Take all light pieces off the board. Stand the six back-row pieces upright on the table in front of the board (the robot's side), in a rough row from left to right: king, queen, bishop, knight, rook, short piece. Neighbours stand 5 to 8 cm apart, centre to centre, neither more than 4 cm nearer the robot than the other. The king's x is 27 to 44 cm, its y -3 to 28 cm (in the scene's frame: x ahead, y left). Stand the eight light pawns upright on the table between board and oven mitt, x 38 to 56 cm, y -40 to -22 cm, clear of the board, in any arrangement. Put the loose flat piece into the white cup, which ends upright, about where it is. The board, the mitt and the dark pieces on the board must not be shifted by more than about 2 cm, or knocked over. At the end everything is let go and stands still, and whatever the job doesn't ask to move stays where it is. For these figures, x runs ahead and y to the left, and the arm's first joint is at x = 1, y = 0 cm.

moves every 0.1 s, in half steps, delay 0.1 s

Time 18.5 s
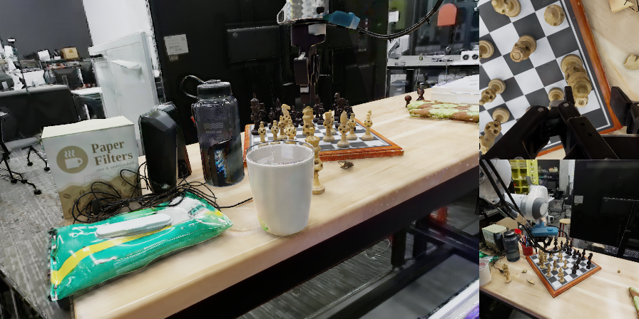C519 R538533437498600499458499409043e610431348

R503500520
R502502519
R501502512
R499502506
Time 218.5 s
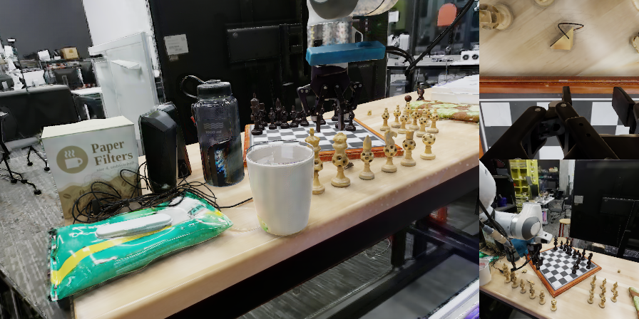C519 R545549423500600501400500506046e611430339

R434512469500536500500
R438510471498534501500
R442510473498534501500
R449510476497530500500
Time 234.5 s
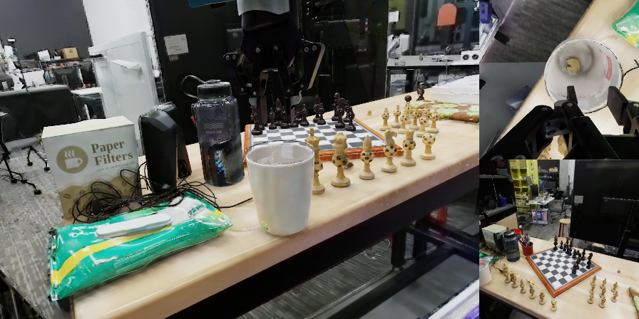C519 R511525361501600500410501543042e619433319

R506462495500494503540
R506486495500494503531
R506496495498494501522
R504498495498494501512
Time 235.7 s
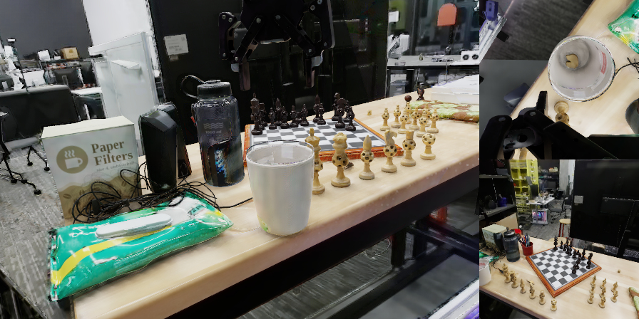C519 R512518360501600501408500540088e622434317

hold
hold
R494500499
R496500501
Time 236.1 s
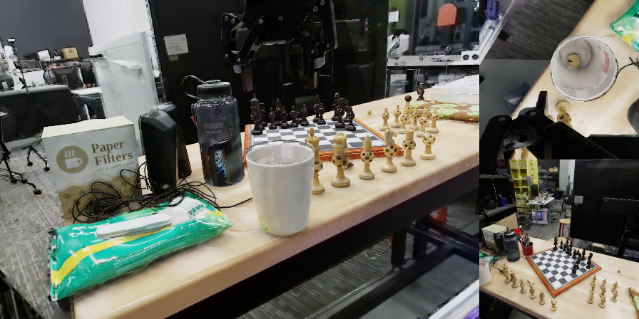C519 R512518360501600501408500540088e623434316

R496500501
R496500501
R497500502
R497500502
R497500502
R497500502
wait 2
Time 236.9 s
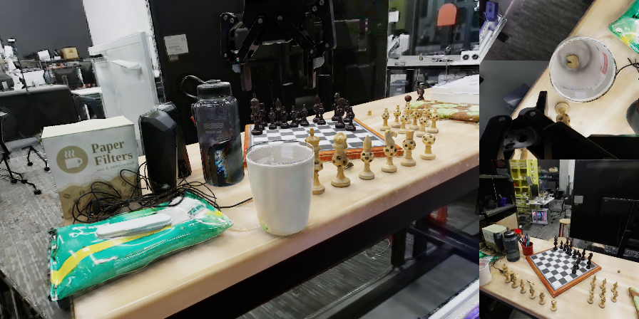C519 R512518360500600500408500540088e623434316

hold
hold
hold
hold
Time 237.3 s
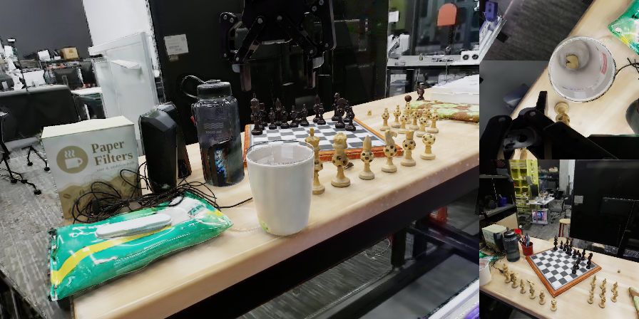C519 R512518360500600500408500540088e623434316

done
